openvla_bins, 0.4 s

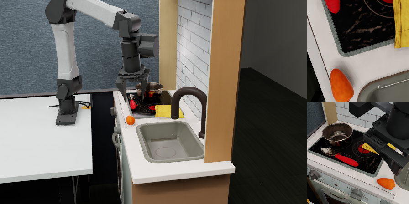R -66 -11 1144, 9 85 51, 99 -2 -13, 55. Camera 496, 0 -93 -36

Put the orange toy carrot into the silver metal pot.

126 129 125 129 128 130 190
